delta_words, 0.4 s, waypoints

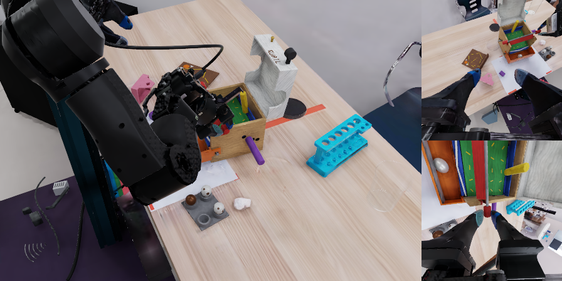R 29 649 648, 43 83 35, 79 -54 29, 14. L -192 551 855, 82 57 -2, -2 -1 -100, 66. Camera 771, 0 73 69, 100 0 0

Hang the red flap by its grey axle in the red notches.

R right 2 down 9 near 4 tipaway 0 close 14 L right 0 tipaway 0 open 1
